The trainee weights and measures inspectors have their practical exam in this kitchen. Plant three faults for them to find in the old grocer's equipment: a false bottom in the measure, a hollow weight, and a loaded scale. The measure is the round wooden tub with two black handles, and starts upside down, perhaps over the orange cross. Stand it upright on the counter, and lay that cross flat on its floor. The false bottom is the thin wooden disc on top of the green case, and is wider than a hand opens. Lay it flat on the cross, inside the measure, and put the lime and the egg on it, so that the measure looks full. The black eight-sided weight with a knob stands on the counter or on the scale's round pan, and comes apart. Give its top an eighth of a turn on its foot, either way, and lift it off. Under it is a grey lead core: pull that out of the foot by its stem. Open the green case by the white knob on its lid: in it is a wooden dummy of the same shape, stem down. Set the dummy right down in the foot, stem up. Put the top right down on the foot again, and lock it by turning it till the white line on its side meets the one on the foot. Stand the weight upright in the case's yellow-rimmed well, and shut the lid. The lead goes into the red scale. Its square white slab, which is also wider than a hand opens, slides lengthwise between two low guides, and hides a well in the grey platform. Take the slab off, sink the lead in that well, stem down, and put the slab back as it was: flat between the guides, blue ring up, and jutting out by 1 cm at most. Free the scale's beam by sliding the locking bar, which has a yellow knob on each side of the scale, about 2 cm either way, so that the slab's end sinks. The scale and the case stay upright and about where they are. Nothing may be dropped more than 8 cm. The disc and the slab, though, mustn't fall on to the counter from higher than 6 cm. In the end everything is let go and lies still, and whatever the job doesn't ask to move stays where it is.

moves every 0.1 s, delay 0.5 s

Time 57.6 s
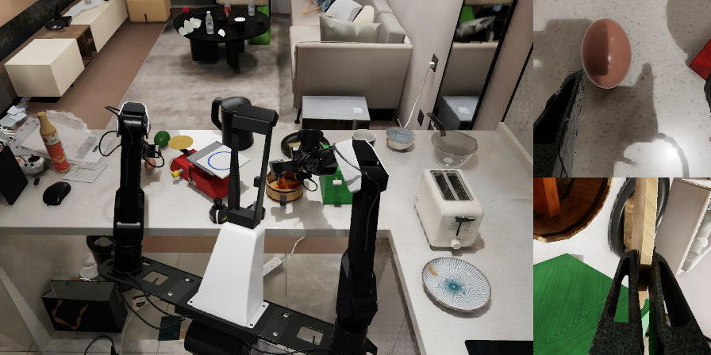C539 R516712526481557580484418554005 L387731563502570571600500497065

R495503504500500501495 L494505504
R495503503 L495505504500498500500
R495502503 L495505504
R497500503 L497503503
R498498503 L498501501
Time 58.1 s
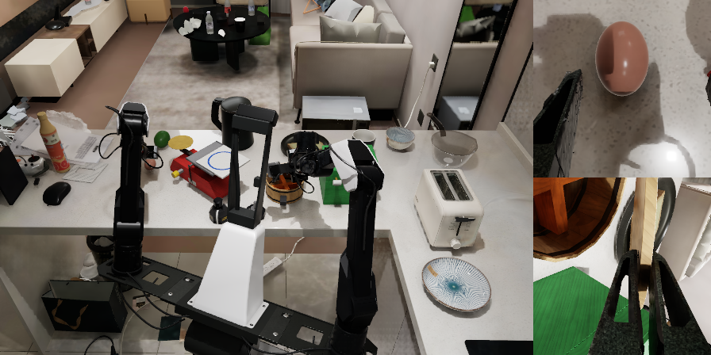C539 R514715527480557579484418555005 L384734565499570571600500501069

R499497503
R500496503
R500496503
R500497502
R500498502
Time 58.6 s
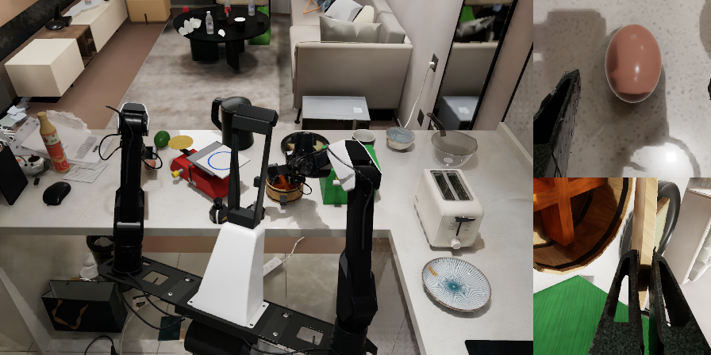C539 R513717527479559578484419556005 L382735566498570571600500503070

hold
hold
hold
hold
R499505500499499500504 L500504501
R498511499 L500508501500499500500
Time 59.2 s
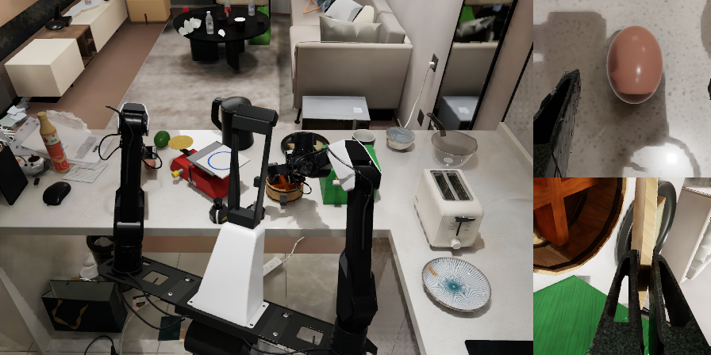C539 R512716528479557579484418555005 L382735566498570571600500503070

R496521500 L500519502
R495529499 L500528502498499500500
R497528500 L501531506
R499523500 L502527509
R500512500 L502518510
R499506500 L502511509
R500502500499499500525 L502504506
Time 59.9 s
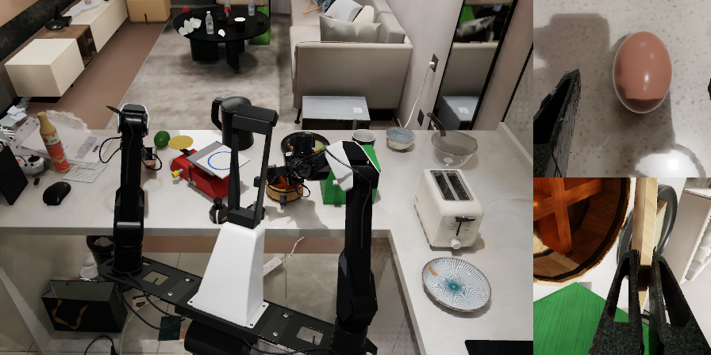C539 R511721528478556580485417554005 L381740568496569572600500505070

R500501499499499501525 L502501503
R501501499500500500515 L502500501
L502500501
L502500501
L502500501
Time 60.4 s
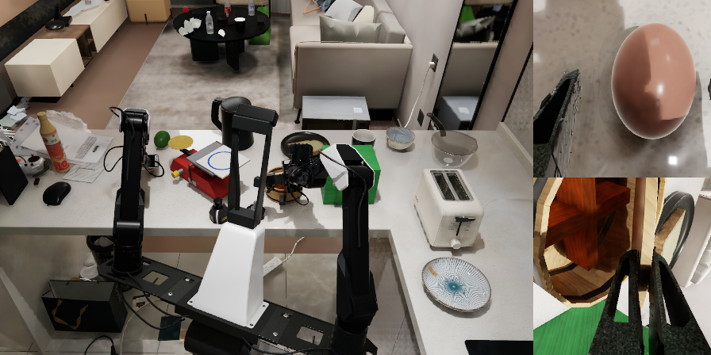C539 R510727528478558579484418556013 L380749571496571570600500506070

L502500500
L501500500500500500494
L501500500500500500494
L500500500500500500488
L500500500500500500488
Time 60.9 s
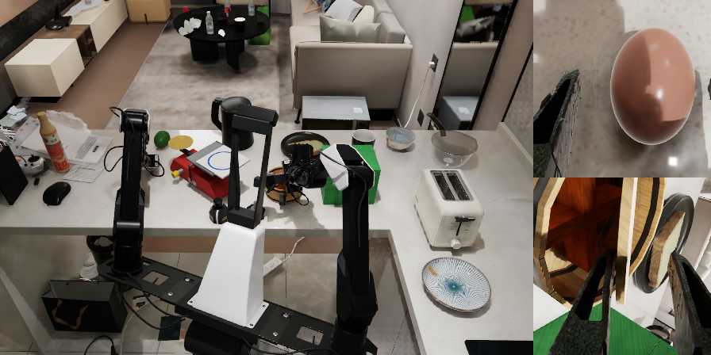C539 R510727528478558578484418556028 L381748572496571571600500505070

L500500500500500500488
L500500500500500500488
L500500500500500500488
L500500500500500500488
L500500500500500500488
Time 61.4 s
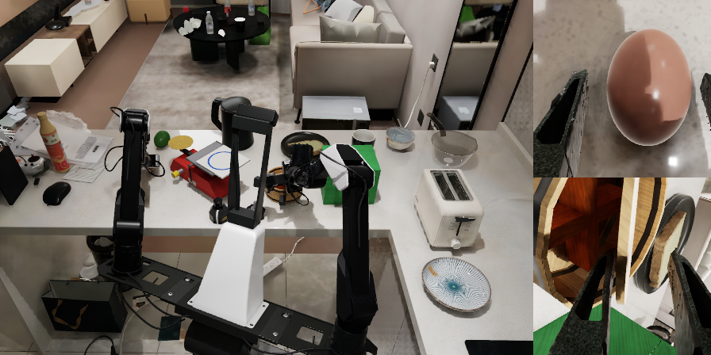C539 R510727528478558578484419556028 L381748572496571571600500505056

L500500500500500500494
L500500500500500500494
R501501498497500500500 L500500500500500500494
R502502495495500499500 L500500500500500500504
R502502492493500498500
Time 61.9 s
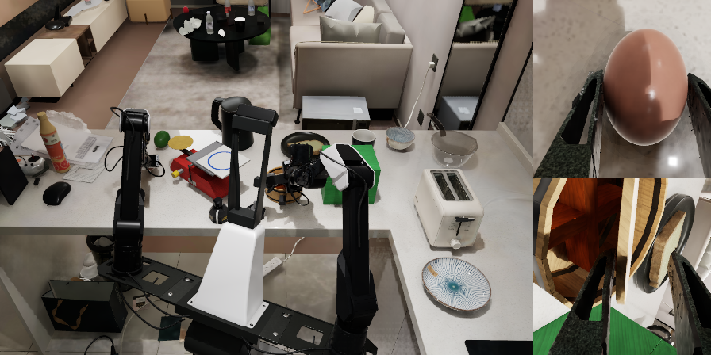C539 R510727528478558578484419556028 L381748572496571571600500505043

R502500491492500498500
R502499490491500498500 L500493500
R502500490491500499500 L500487500
R500499491493500499500 L500474499
R500499492494500499500 L501461501
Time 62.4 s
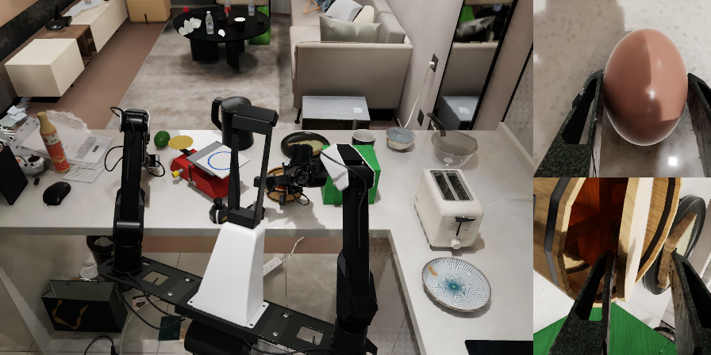C539 R511729526479564574482423561028 L381748572496571571600500505043

R499499495496499500500 L500468503503500501500
R499491497 L503470499503500501500
R500485497 L506469493
R499486498 L505473496
R503478495501504504500 L513467496504500502500
